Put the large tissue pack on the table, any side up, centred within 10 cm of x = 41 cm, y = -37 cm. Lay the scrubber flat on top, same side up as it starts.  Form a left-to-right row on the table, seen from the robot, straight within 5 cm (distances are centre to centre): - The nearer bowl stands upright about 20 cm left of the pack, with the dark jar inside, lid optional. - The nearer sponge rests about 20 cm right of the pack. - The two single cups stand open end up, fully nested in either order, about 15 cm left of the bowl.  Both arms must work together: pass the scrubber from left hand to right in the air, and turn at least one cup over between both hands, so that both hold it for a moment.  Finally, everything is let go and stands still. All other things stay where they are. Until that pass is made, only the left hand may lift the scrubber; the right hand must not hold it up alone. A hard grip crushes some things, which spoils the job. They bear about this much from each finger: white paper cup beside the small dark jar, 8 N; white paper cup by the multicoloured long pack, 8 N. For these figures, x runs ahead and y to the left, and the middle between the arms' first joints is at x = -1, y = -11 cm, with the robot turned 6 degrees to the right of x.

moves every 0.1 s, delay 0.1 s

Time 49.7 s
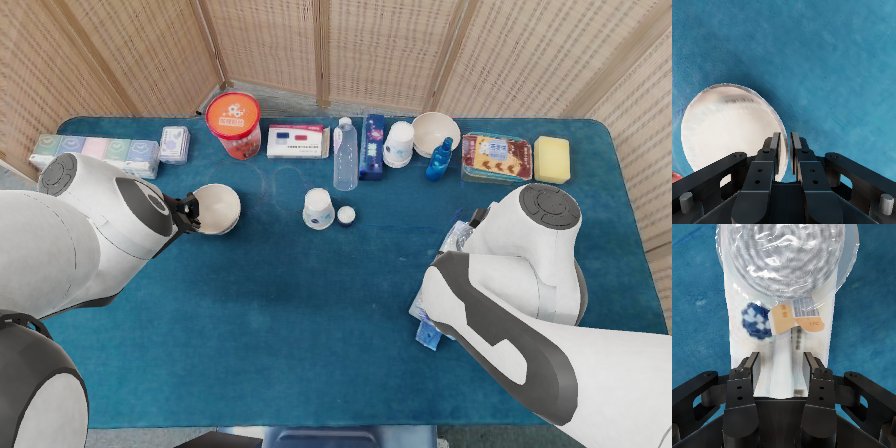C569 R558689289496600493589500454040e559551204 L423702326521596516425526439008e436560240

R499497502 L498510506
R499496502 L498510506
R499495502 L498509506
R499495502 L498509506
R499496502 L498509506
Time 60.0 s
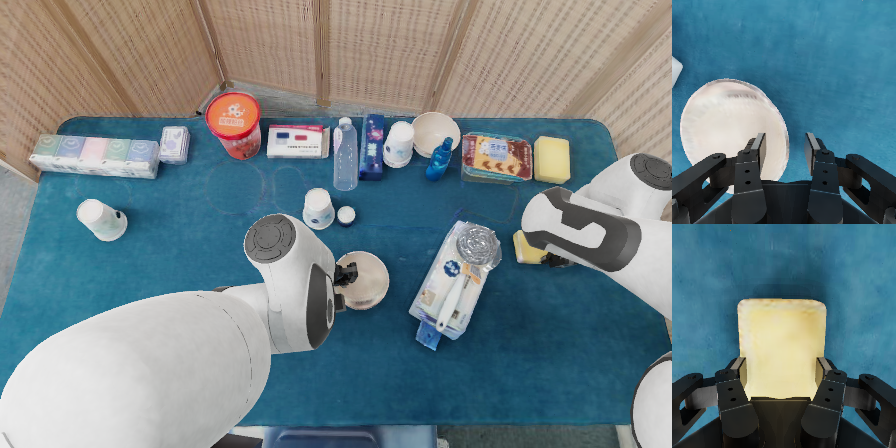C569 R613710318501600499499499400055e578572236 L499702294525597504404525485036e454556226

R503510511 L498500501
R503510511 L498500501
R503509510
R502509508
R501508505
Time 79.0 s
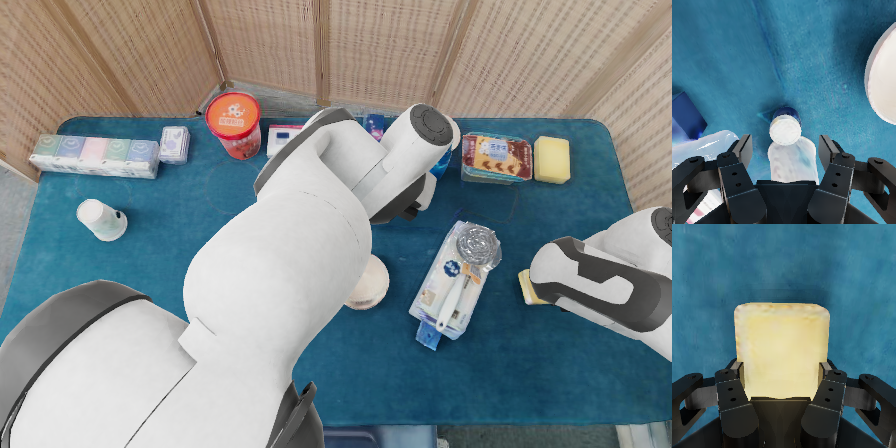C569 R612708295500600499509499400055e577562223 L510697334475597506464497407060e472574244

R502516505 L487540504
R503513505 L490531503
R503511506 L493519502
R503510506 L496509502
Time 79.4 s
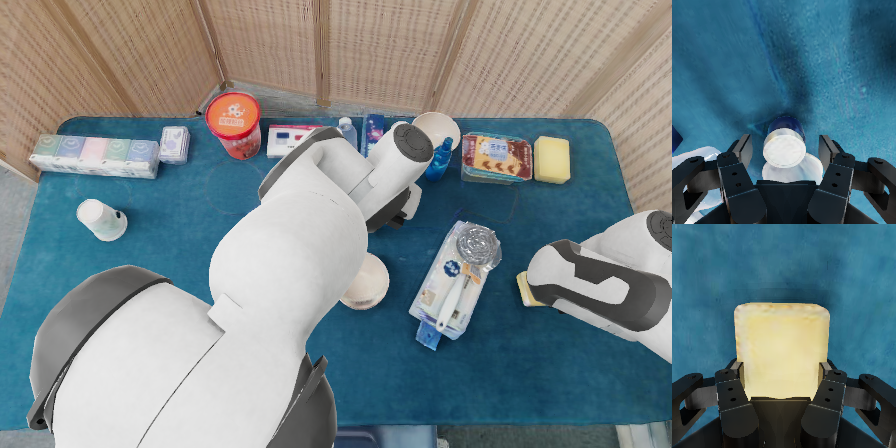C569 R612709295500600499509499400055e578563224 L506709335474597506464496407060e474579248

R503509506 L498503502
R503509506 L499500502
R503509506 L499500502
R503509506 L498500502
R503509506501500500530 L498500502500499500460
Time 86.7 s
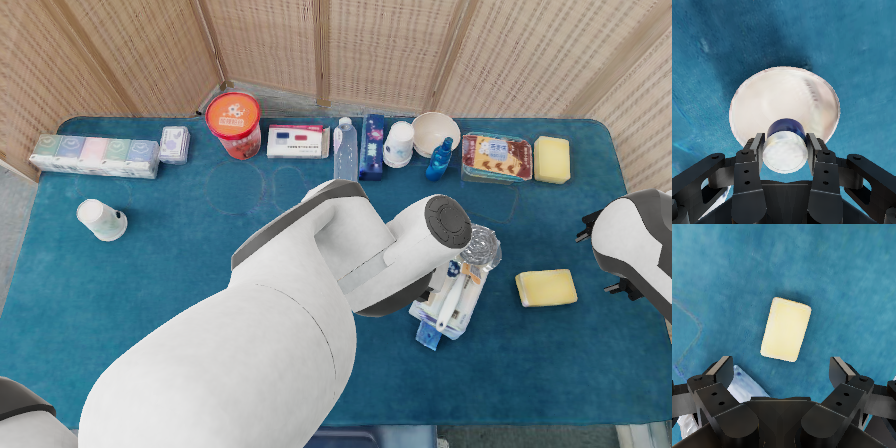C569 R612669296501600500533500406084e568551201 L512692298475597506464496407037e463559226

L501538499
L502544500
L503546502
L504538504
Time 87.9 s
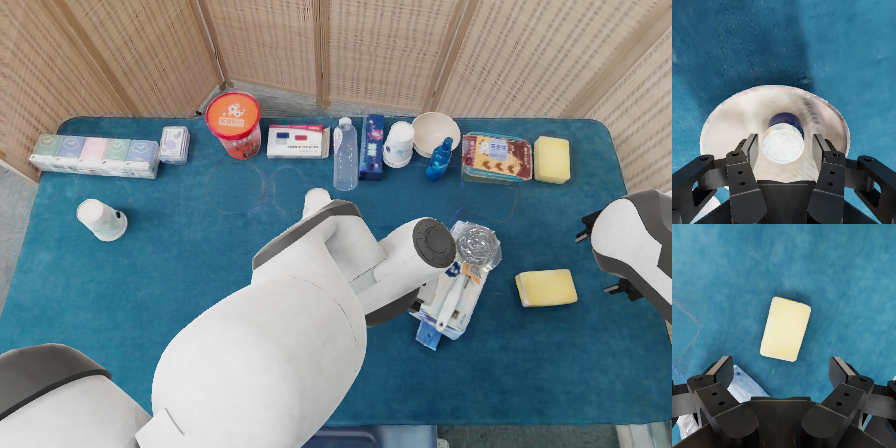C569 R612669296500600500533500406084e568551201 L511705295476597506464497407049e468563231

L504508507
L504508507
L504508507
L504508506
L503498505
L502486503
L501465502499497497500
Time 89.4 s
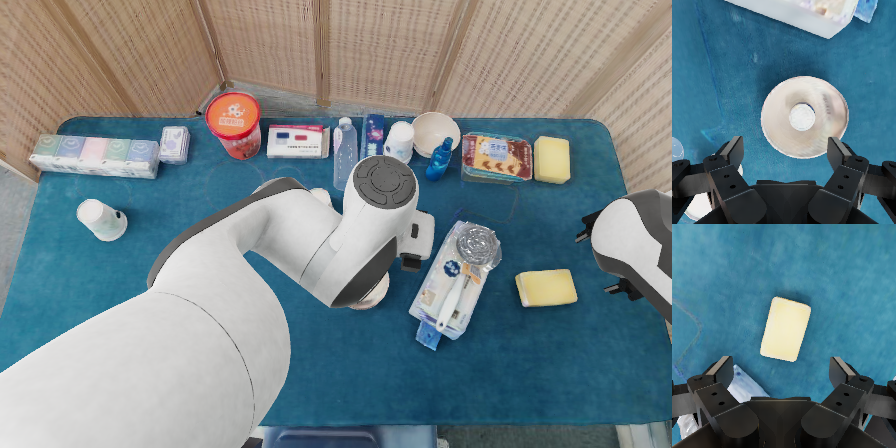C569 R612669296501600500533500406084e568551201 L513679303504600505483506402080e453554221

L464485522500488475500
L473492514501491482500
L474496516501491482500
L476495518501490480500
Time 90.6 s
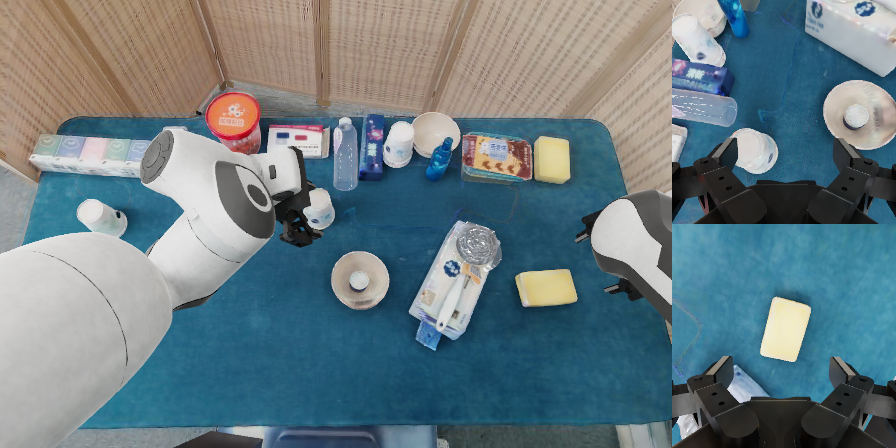C569 R612669296501600500533500406084e568551201 L490674324553583516519507402085e444553223

L486510531501491479500
L491509526501493482500
L494517522501495486500
L500520519502496488500
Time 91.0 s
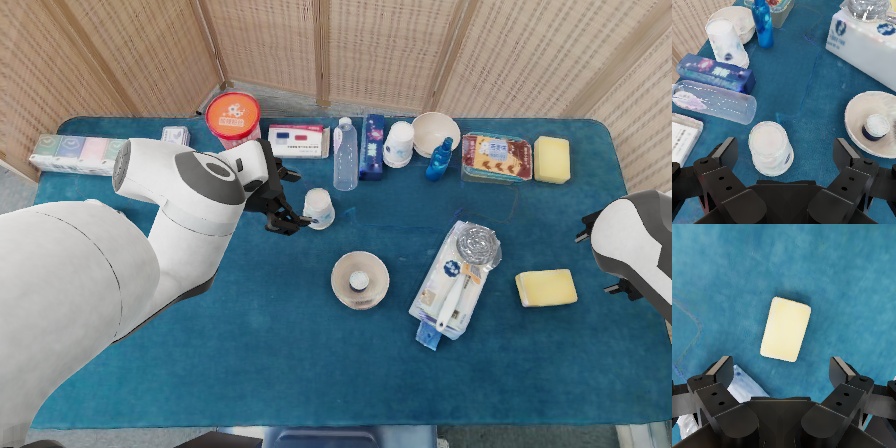C569 R612669296501600500533500406084e568551201 L485676330563574521528503404085e444555229

L505520516502496488500
L506519514502497489500
L505514512502498491500
L505510511502498493500
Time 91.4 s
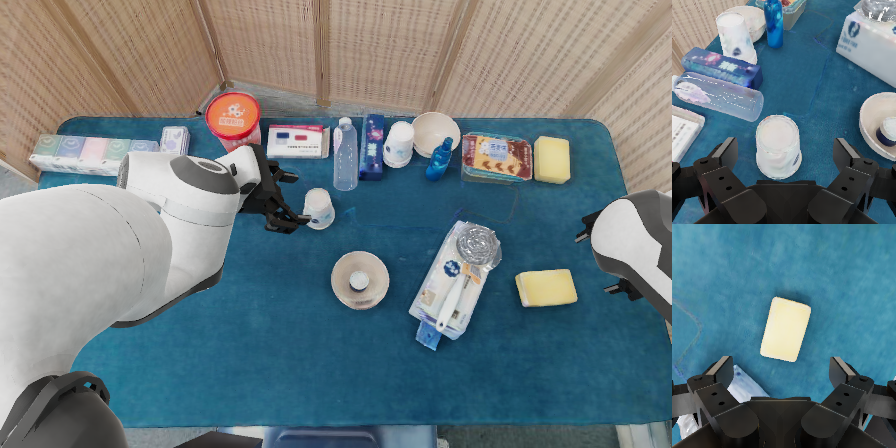C569 R612669296501600500533500406084e568551201 L484684334568569523532500405085e445559236

L506506509503499494500
L507504507503499495500
L508504506503500495500
L508505506503500495500
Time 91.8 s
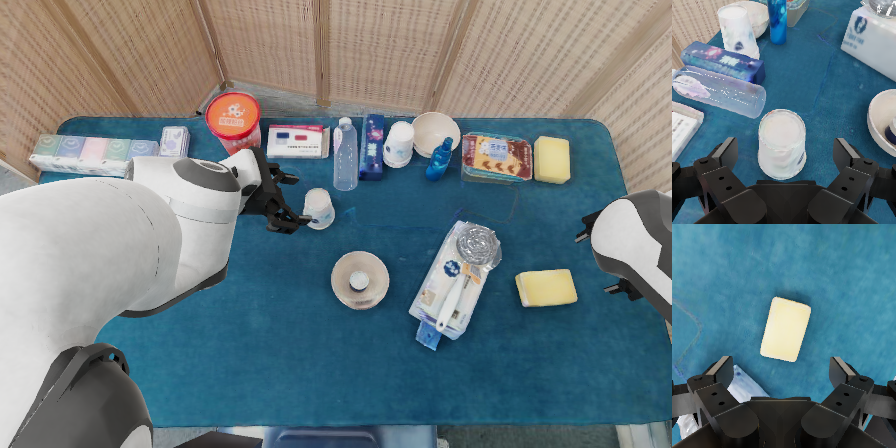C569 R612669296501600500533500406084e568551201 L484688335569568524533500406085e446561240

L508505506503499495500
L507503506503499495500
L506501505503499495500
L505498505503500495500
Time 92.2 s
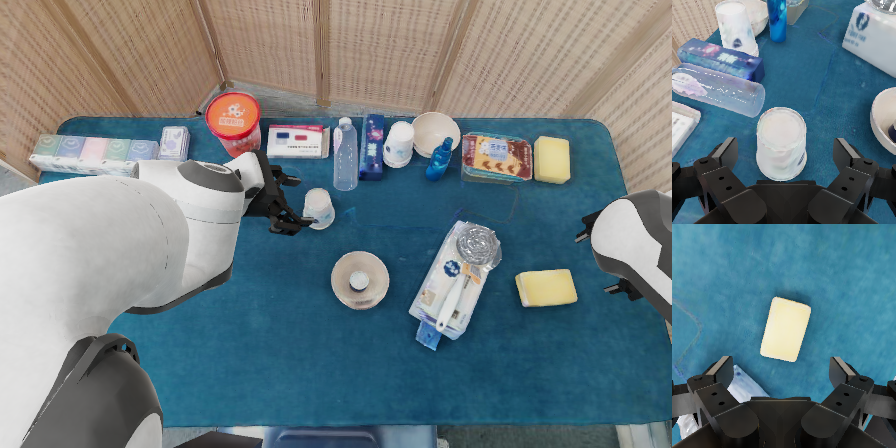C569 R612669296501600500533500406084e568551201 L485690335569568524533500406085e447562241

L505496505503500495500
L505495505503499495500
L505495505503499495500
L505496505503499495500
L505496505503500495500
L505496505503500495500
L505496504502500495500
L504496504502499495500
L504496504502499496500
L504496504502499496500
L505496504502499496500
L505496504502499496500
L508499505502499496500
L511502506502499496500
L519509510502499496500
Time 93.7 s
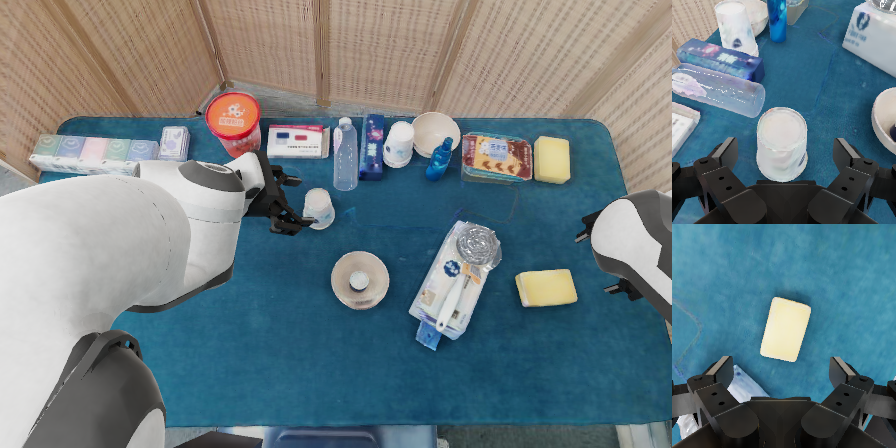C569 R612669296501600500533500406084e568551201 L485691335570568524533500405085e447563242

L526516513503499496500
L531523516503499496500
L534528517503499497500
L529525516502499498500
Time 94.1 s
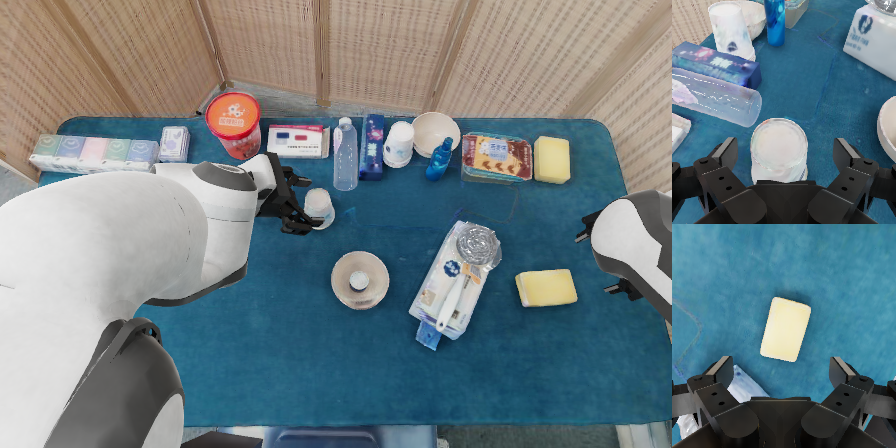C569 R612669296501600500533500406084e568551201 L491694337571566524532499405085e449565245

L523520515502499499500
L516511513503498499500
L511504511503498498500
L508499509504498498483
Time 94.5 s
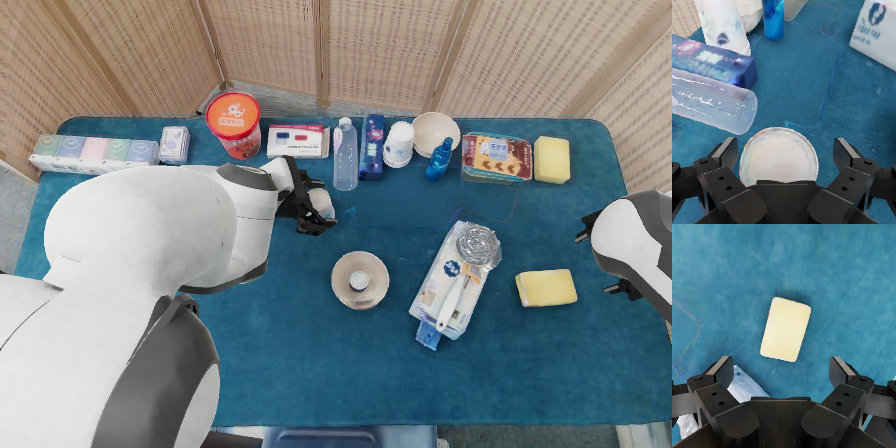C569 R612669296501600500533500406084e568551201 L497701339571566523532498405085e453571251

L506497507503498498483
L505496506503498498486
L505497505503498498500
L505497505503498498500
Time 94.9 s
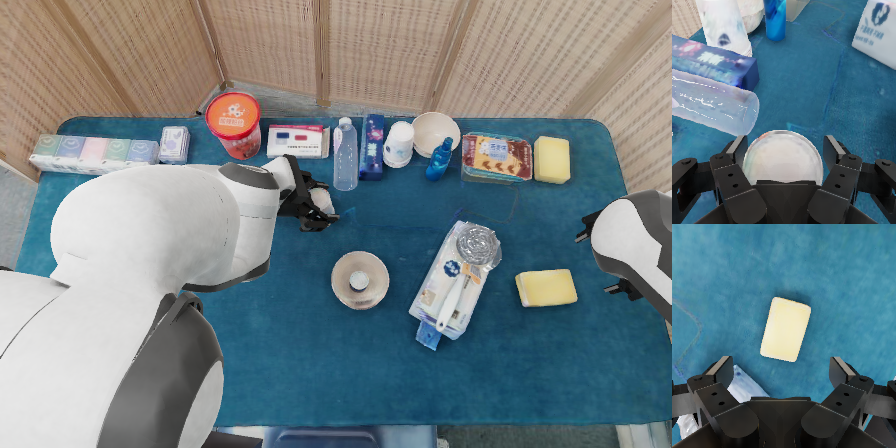C569 R612669296501600500533500406084e568551201 L498701340571566523532499405068e453571251

L505497505503498498500
L505497505503498498500
L505497505503498498500
L504498503502499499500
L502499502
L501499502501499499479
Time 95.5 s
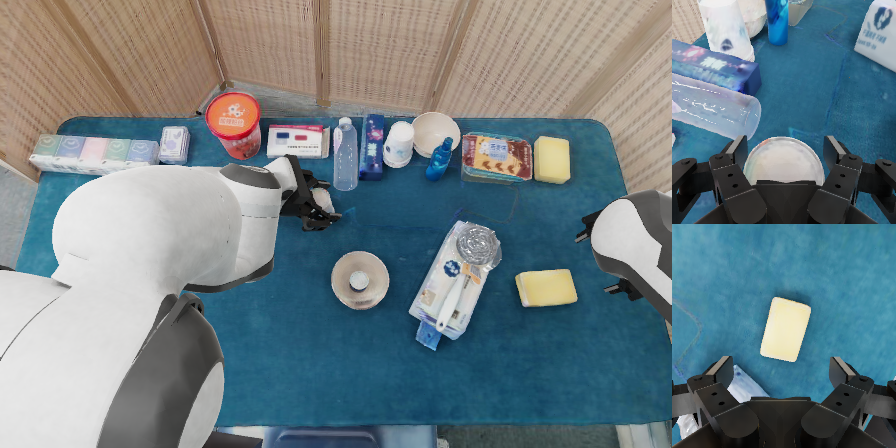C569 R612669296501600500533500406084e568551201 L499701340572565525533500406068e453571251

L499499502501499499479
L499499502501499499481
hold
hold
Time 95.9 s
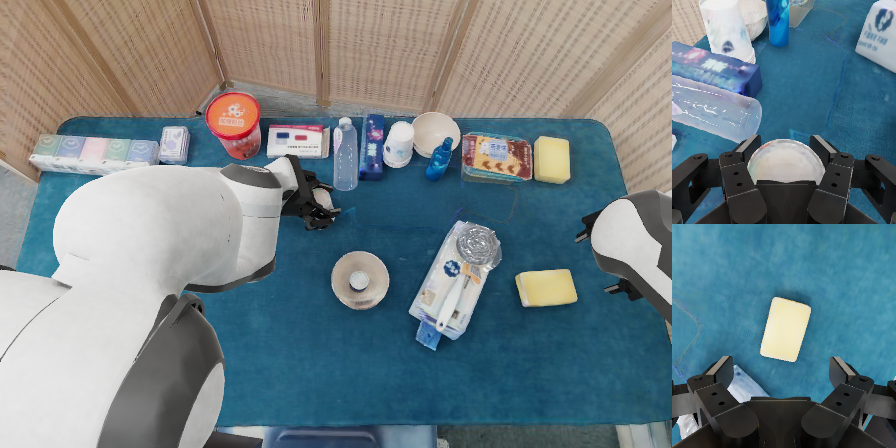C569 R612669296501600500533500406084e568551201 L499701341572565526533501406047e453571251

hold
hold
hold
hold
hold
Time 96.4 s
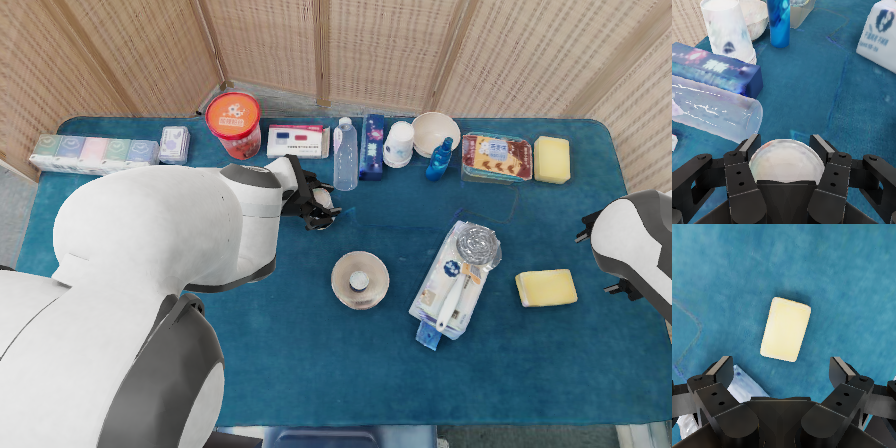C569 R612669296501600500533500406084e568551201 L499701341572564526534501406047e453571251

hold
R496495500501497502500 L499492499
R492490500502494503500 L500484499
R482479501503487506500 L498469497494500499500
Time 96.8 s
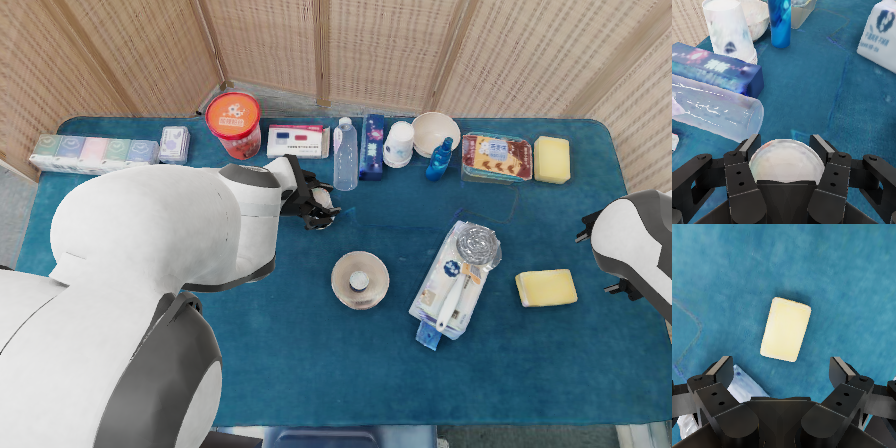C569 R612669296501600500533500406084e568551201 L499701341572564526534501406047e453571251

R471469501505482510500 L497454494487500498500
R459464503506479513500 L491443486481500497500
R452462505507477514500 L486437480477500495500
R448466508507477514500 L480441471475500494500
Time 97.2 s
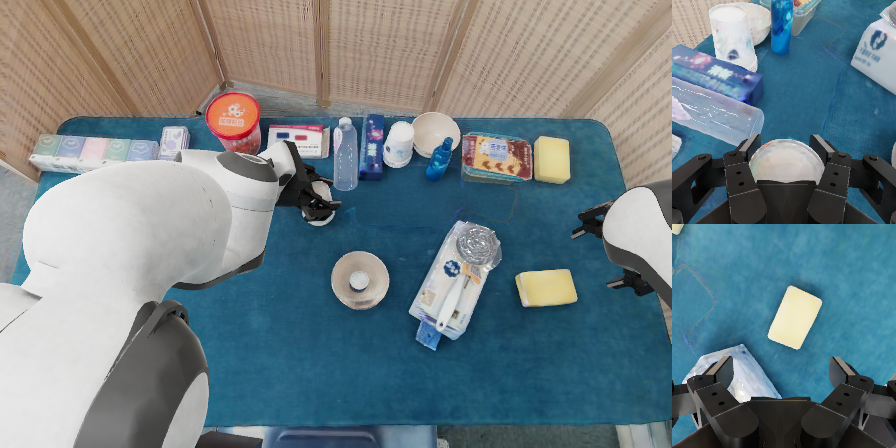C569 R607661297494600504550506414084e565549196 L499692342573566520534490407047e451568248

R447472511506477514500 L475448463474501494500
R458482510504483511500 L479464464479501496500
R459486513504483511500 L478469460479501497500
R457488516505481513500 L478470456477501497500
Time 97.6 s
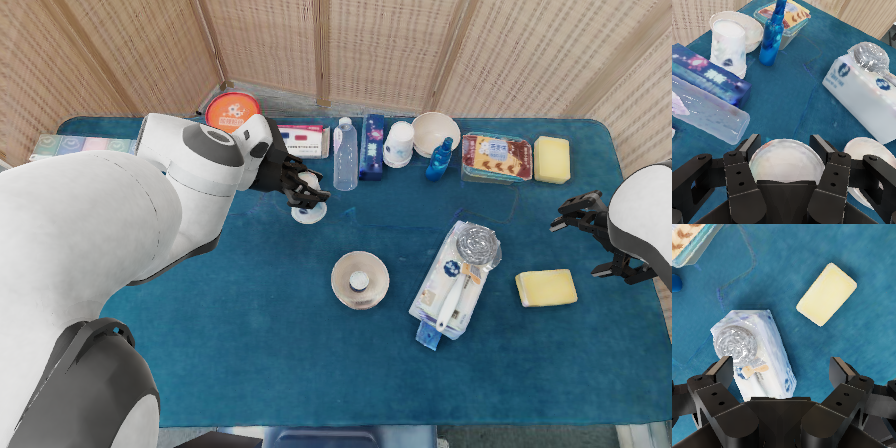C569 R594654298484598507566516427084e562548191 L493679338577564507534470411047e445563243

R463490515504484512500 L482475460481501498500
R460489517504483512500 L478472460480501498500
R456489519505482512500 L476471457478501498500
R462492518504485511500 L480474461481501498500
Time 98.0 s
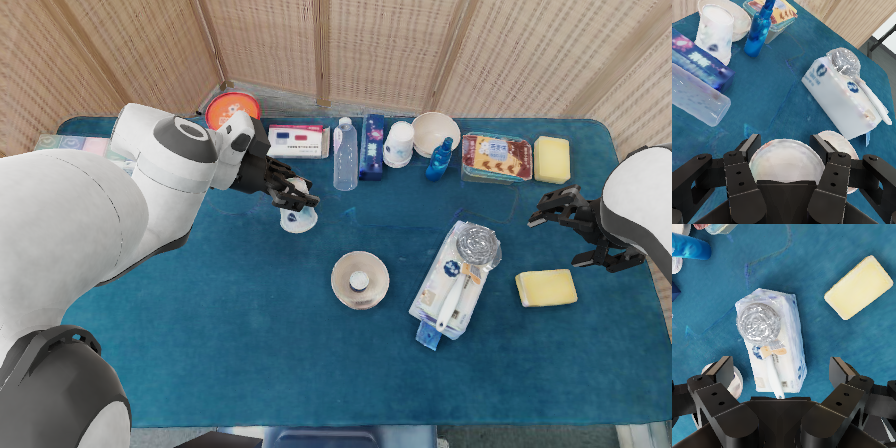C569 R586651300476597507575523438084e562548191 L489675332579562498533456416047e443561241

R459493520504483512500 L482477465484501499500
R456494522504481513500 L485481468487501500500
R464496521503484512500 L489485471489501500500
R461496524504483512500 L492488475474489504500
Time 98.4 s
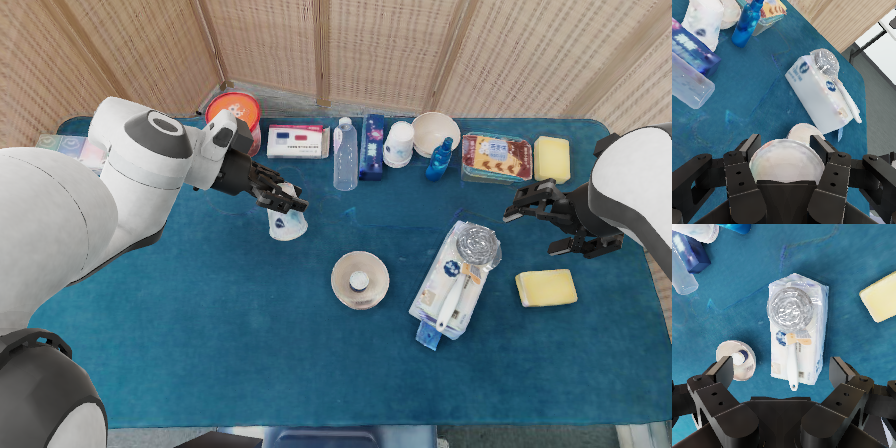C569 R574648303467594506583532455084e561548192 L484669327581558490531444424047e440559239

R457496525504481513500 L494490478458476507500
R463497523503484512500 L495491479460478507500
R459497524503483513500 L495490479455474508500
R456496526504481514500 L495491480450470509500
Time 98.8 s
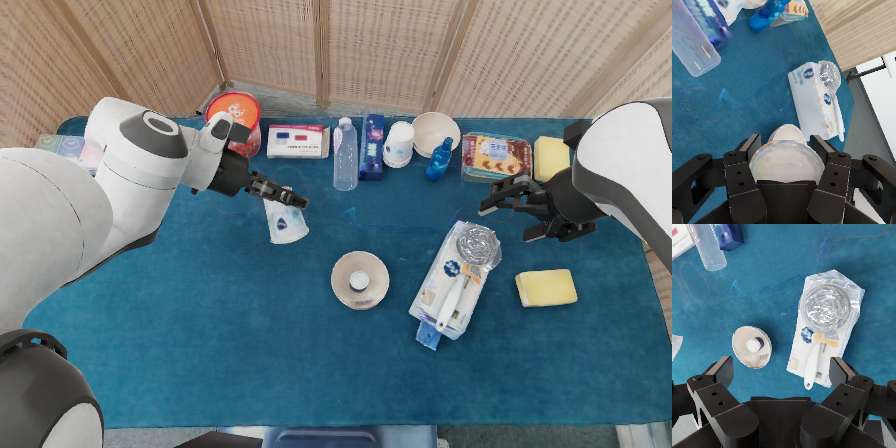C569 R564647307459591503587540470084e561549195 L483669326581557489547425453047e439559239

R462497523503484512500 L495491480458476508500
R459496525503483512500 L496491480454473509500
R455495525504481513500 L497491480449470510500
R462495523503484512500 L497491480457475508500
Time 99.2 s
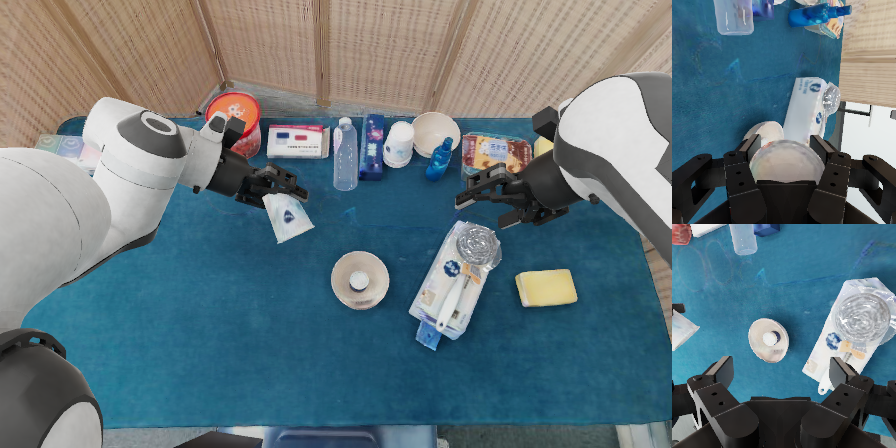C569 R554646310452588499587547487084e562550200 L483669326581557488558419504047e439559239

R459495524504483513500 L497491480454473509500
R456495525504481514500 L497491480449470510500
R462496522503484513500 L497491480457475508500
R458495524503483513500 L498492481454473509500
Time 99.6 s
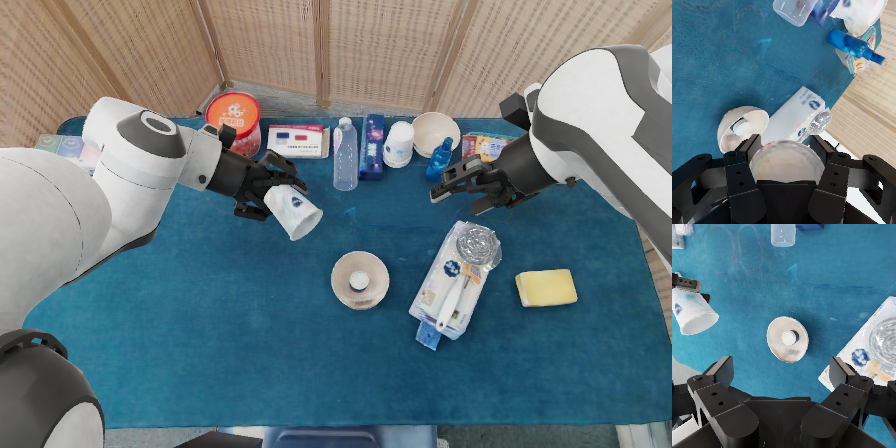C569 R544644314446584494584554504084e562552206 L483669325581557488553437556047e440559239

R454495526504481514500 L497492481450470509500
R461495523503484513500 L498492481458475508500
R457495524503482513500 L498492481462478507500
R454495524503480514500 L498492481463479507500
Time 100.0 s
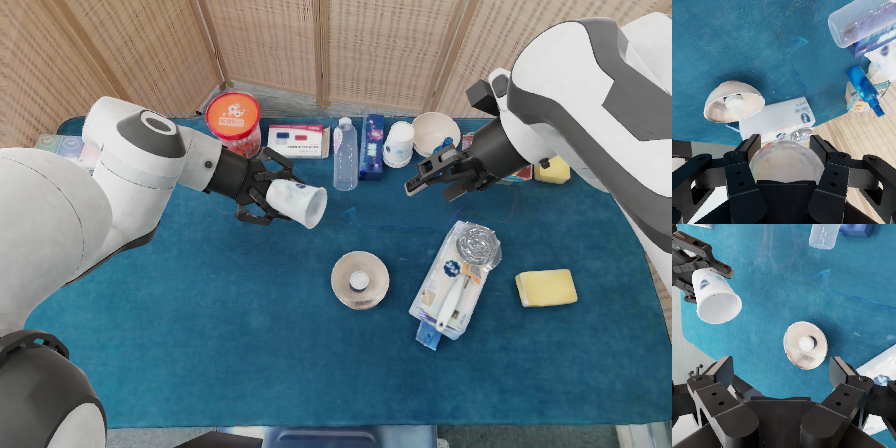C569 R534643317442580487578559519084e562554212 L482669325581557487534471589047e440559238

R461496521503484513500 L498492481471484506500
R457497522503483514500 L498492481480491504500
R453499521503481515500 L498492481489497502500
R460498518503484513500 L498492481492500502500
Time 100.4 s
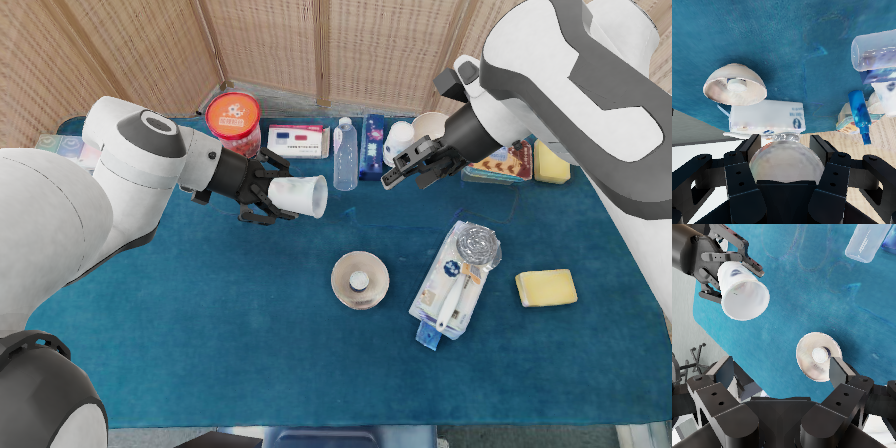C569 R524642321439577480569564534084e562557219 L482669325581557487519494598047e440559238

R456501517503482514500 L498492481494501501500
R455503515503482514500 L498492482494501501500
R460503512502484513500 L498492482495501502500
R463507509502485512500 L498492482495501502500
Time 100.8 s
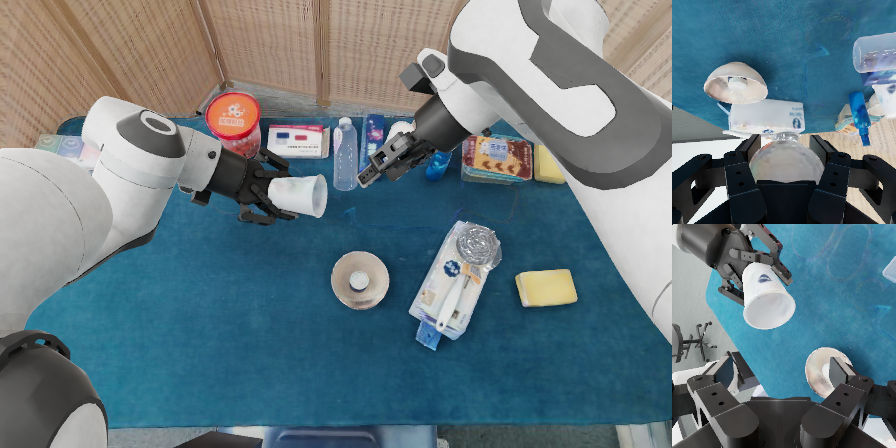C569 R514643323437573472556567548084e561561226 L482669325581557487519496598047e440559238

R468508506502487512500 L498492482495501502500
R472509504501488511500 L498492482495501502500
R476508503501489510500 L498492482495501502500
R479506503500491509500 L498492482495502502500
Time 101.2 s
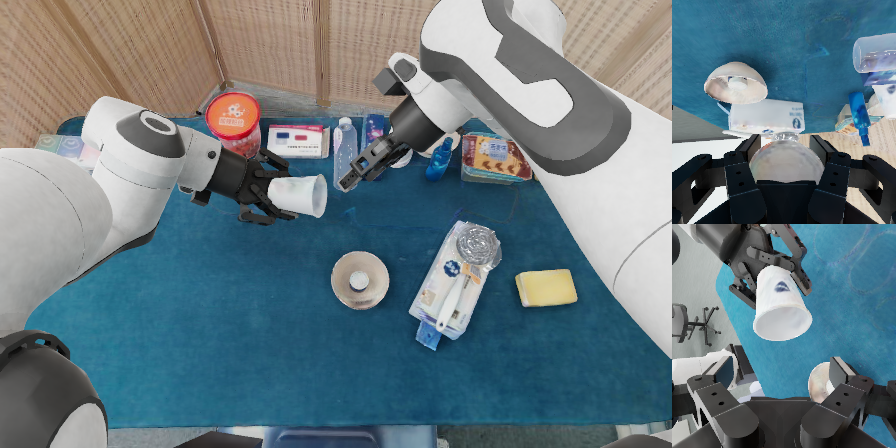C569 R506646323437570466546569556084e560565231 L482669325581557487518497598047e440559238

R483504504500493508500 L499492483496502501500
R485503503500494507500 L499493487
R486503503500494507500 L499495491
R486504502500494507500 L498497492
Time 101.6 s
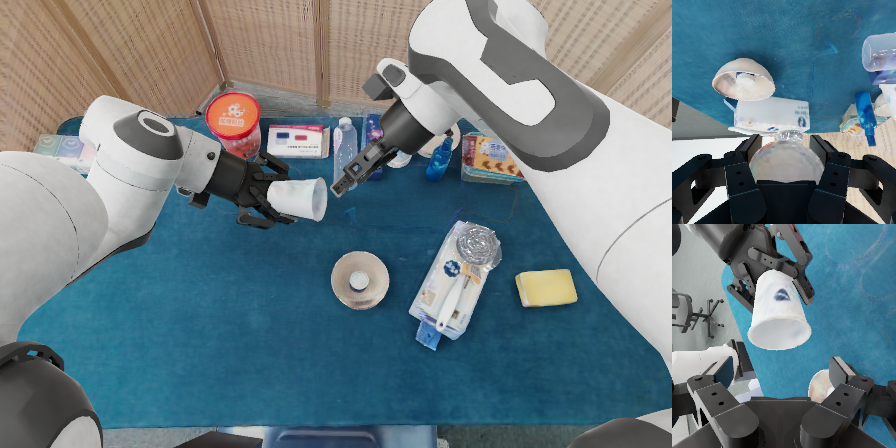C569 R503648322437568463540570560084e560567233 L482667323581557485519499598047e440558237

R485505501500494507500 L499498493
R486505502500495507500 L499498493
R488504503499496506500 L499498493
R490502504499497505500 L499498493
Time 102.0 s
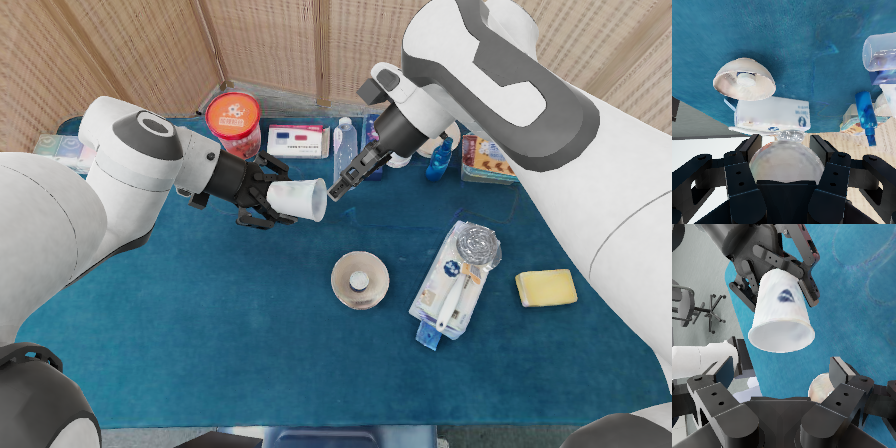C569 R502649321437567461536570562084e560567234 L482667322581557485519499598047e440558236

R491501505499498505500 L499498493
R492500505499498505500 L499497494
R492499505499498505500 L499497496
R492499505499498505500 L499498498
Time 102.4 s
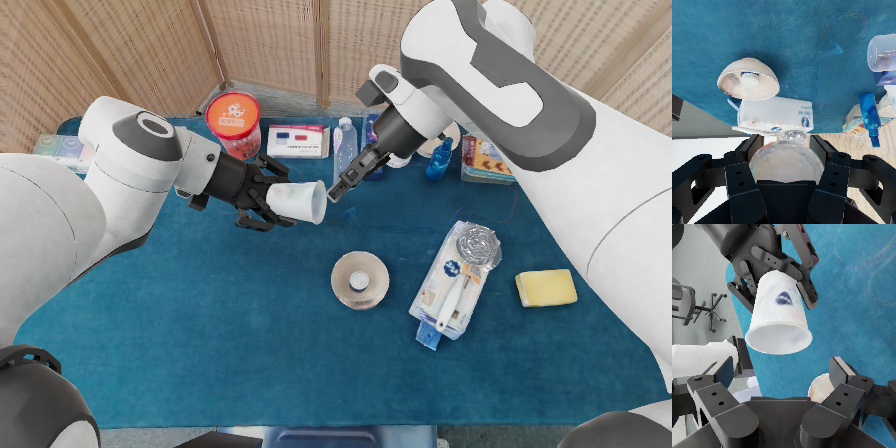C569 R501649321437567461535570562084e560567234 L482667321581557483520500598047e440558236

R492500505499498504500
R492500505498498504500
R492500505498498504500
R492500504498498504500
R492500505499498504500
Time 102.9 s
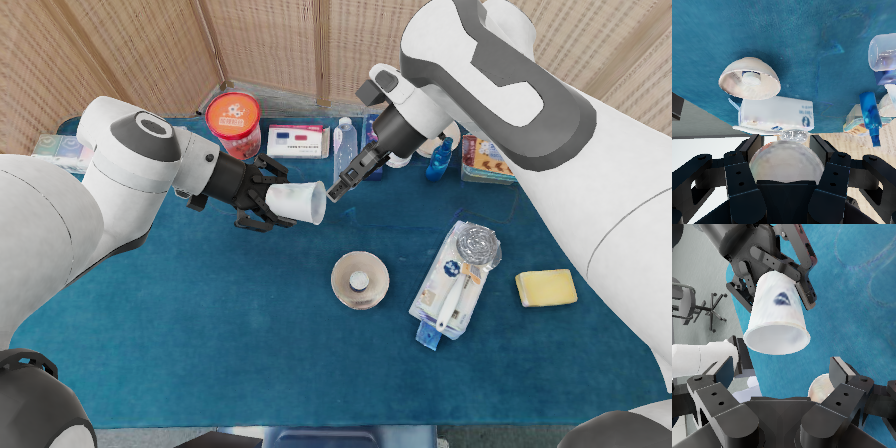C569 R501649321437567461535570563084e560567234 L482667321581557483520500598047e440558236

R492501505499498504500
R492501505499498504500
R490503503499499504500
R487505501498499504500
R481512497498499504500
R475518492498499503500
R471523489499500503500
R470523489499501503500
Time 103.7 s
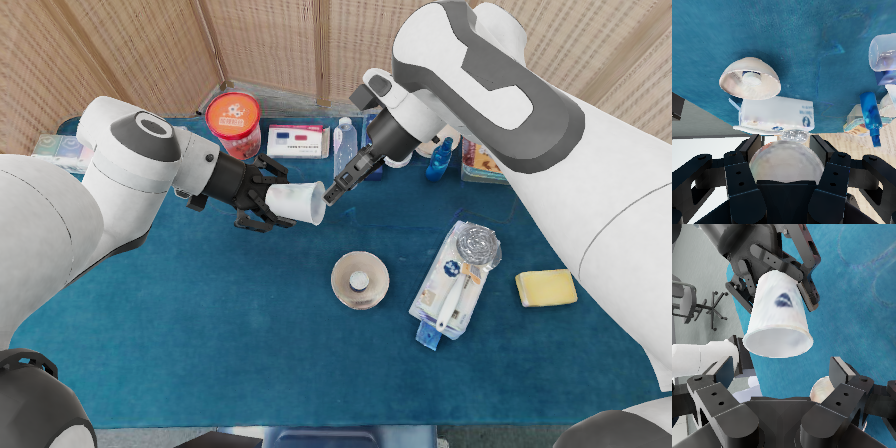C569 R499651319437567460534570562084e559568234 L482667321580557483520501598047e440558236

R474519490499501503500
R478514491499501504500
R481510494499501504500
R483507495499502505500
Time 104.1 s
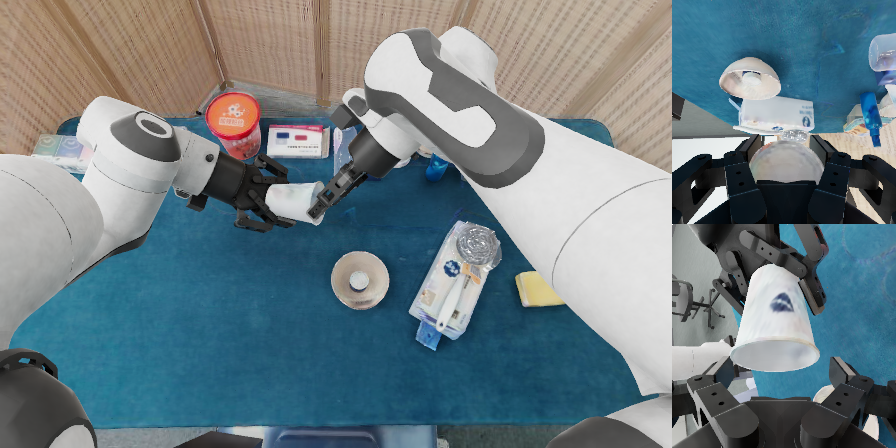C569 R493658316438567459535570562084e557568234 L482667321580557483520501598047e440558236

R484506496499502505500
R485504497500502505500
R485504497500501505500
R485504497500501505500
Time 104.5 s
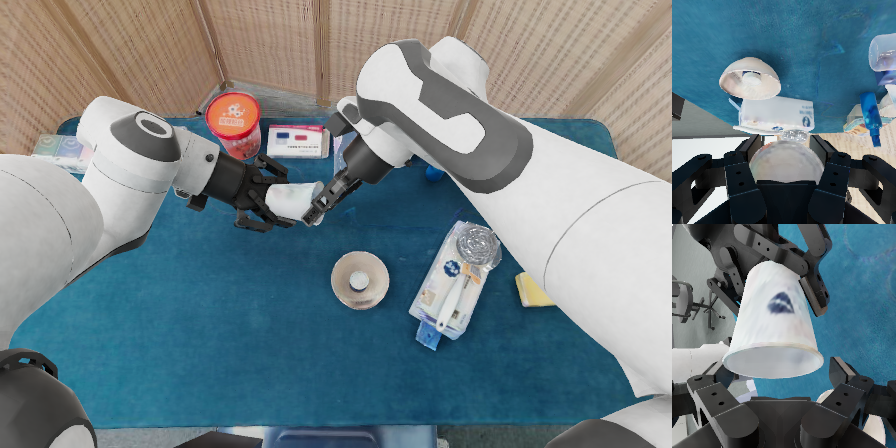C569 R491660315438567459536570562084e557568234 L482667321580557483520501598047e440558236

R486502497500501505500
R487502498500501505500
R488501498500501505500
R489500499500501505500
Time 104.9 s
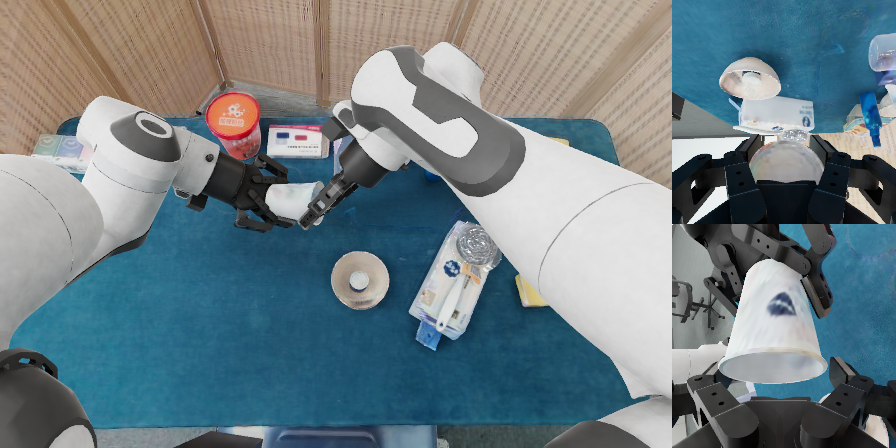C569 R490661314438567459535570562084e556568234 L482667321580557483520501598047e440558236

R490499500500501505500
R490499500500501505500
R490498500500501505500
R490498500500502504500
R490498500499502504500
R490498500499502504500
R490498500499501505500
R490498500499501505500
R490498500499501505500
R490498500499501505500
R490498500499501505500
R492499500499501504500
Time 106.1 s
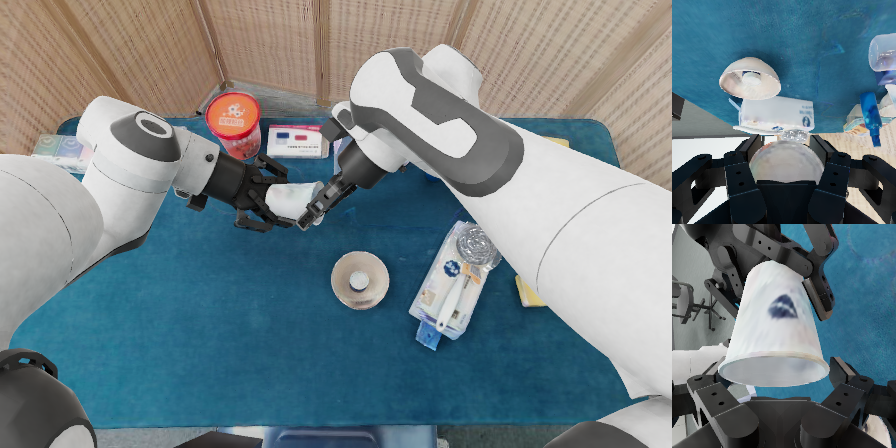C569 R489661314437566460535570562084e556568234 L482667321580557483520501598047e440558236

R495501500
R498502500
R499502501
R499501501
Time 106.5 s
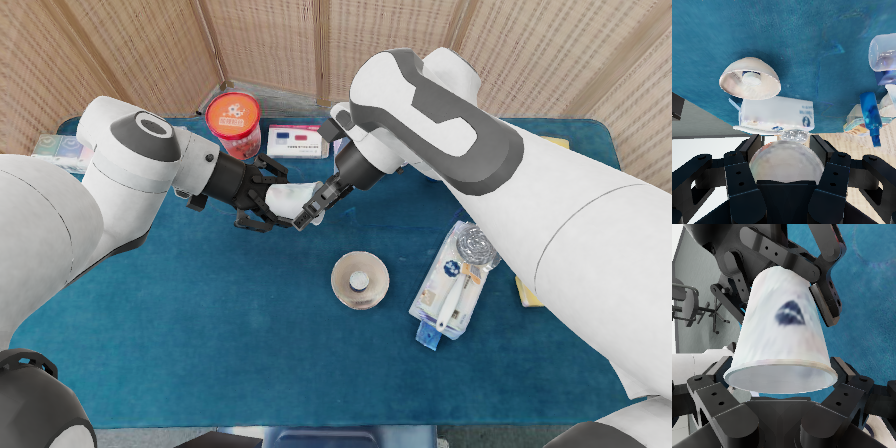C569 R487661313435565460533572561084e556568234 L482667321580557483520501598047e440558236

R500501502
R500501502
R500501502
R500501502
R500501502
R500501502
R500502502
R500502502500500500481
R500502501500500500481
R500501501500500500484
hold
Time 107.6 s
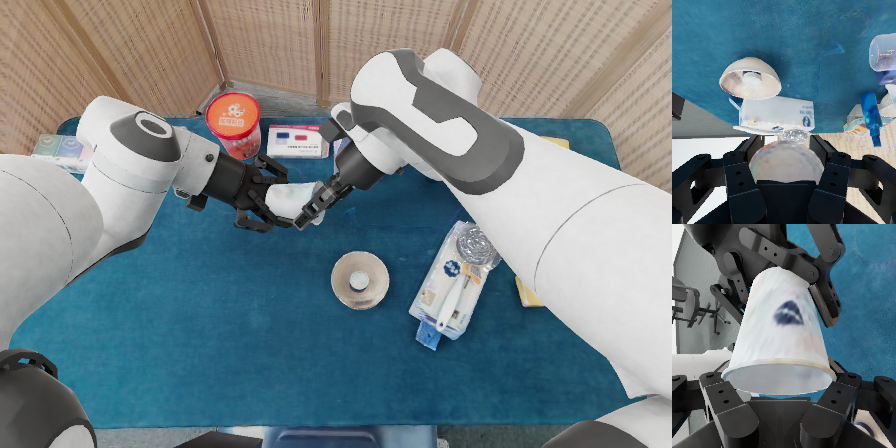C569 R487661313435564460533572561066e556568234 L482667321580557483520501598047e440558236

hold
hold
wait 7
L501500501500500500538
L501500501500500500538
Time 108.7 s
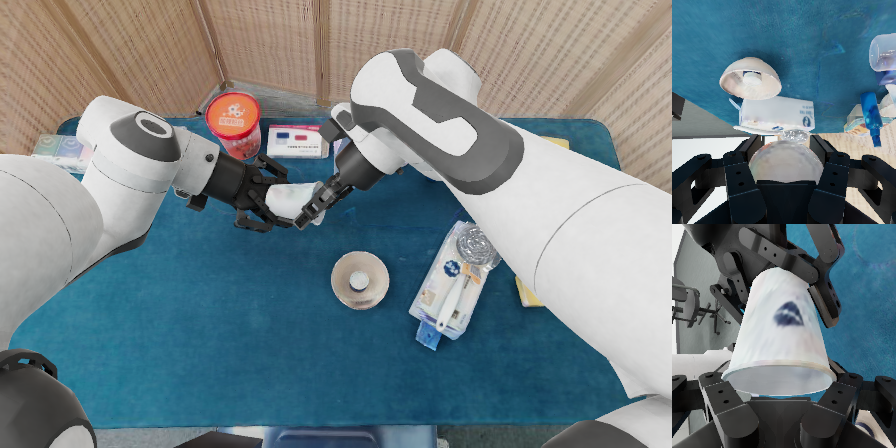C569 R487661313435564460533572561066e556568234 L482667320580557483520501598048e440558236

L501500501500500500536
L501500501500500500524
L501500500500500500513
hold
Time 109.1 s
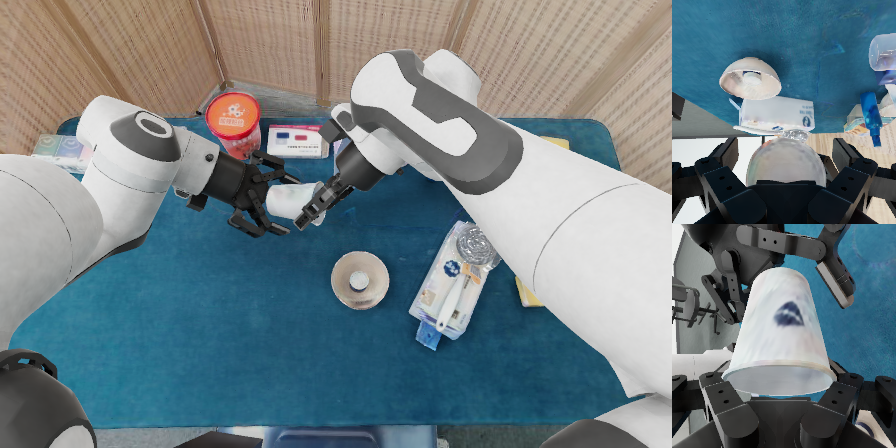C569 R487661313435564460533572561066e556568235 L482667321580557483520501598084e440558236

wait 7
L493496502
L486491503
R504499499500501499500 L473485505
R508498498499501498500 L461480505
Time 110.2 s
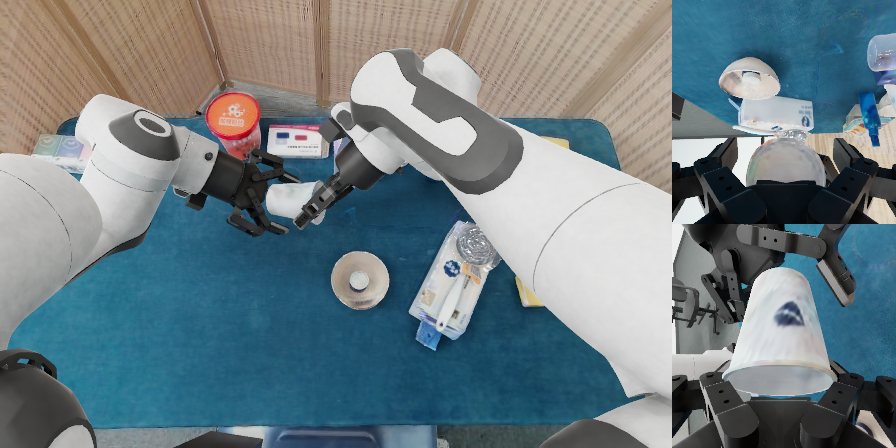C569 R487661313435564460533572561066e556568235 L481666321580557483520501598085e440557235

R511497497498502497500 L454478505
R511498493495505494500 L449483505500498500500
R510499488492507491500 L448489504500496500500
R508500483490509489500 L449495502500496500500
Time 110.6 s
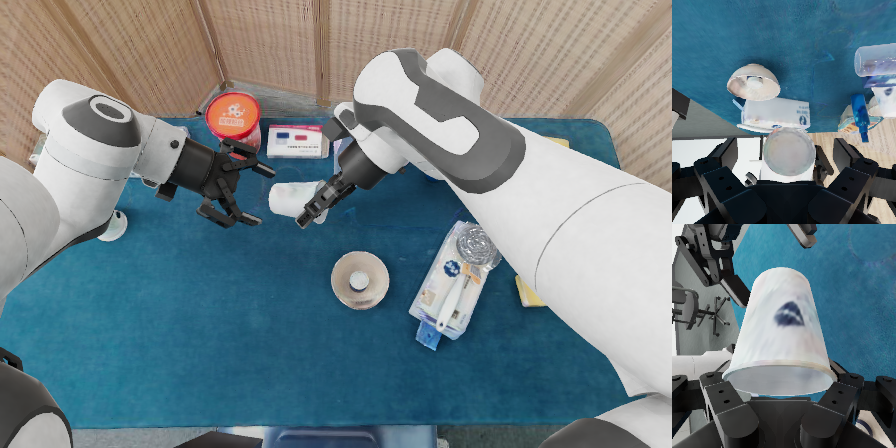C569 R488661314435565460536572559066e556568235 L469661323580558485518500598085e436557235

R503502479490509487500 L450500500499496500500
R499504477490509485500 L450503500500496500500
R497505476490509484500 L449506501500496501500
R499503481493507487500 L463506500
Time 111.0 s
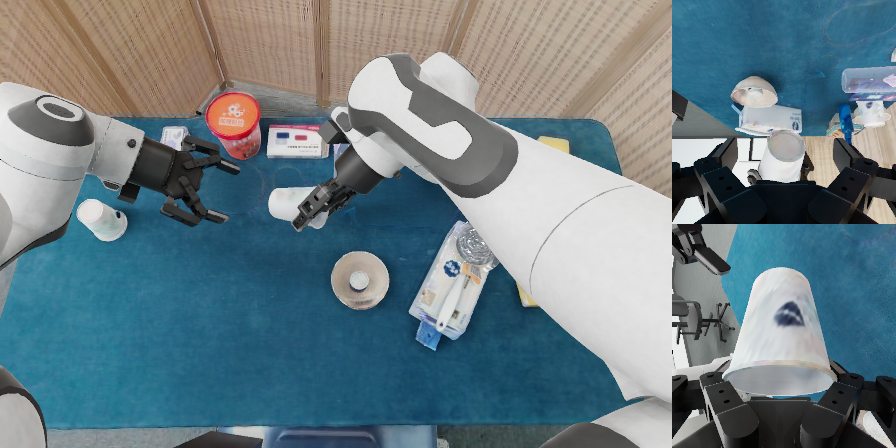C569 R487662311437565458546575547066e555567234 L454660324580559490511502599085e433557234

R500504482494508487500 L462508501501498500500
R501505483493509486500 L461509502501498500500
R500506482492510484500 L454512502501498500500
R502504484494507487500 L462512502
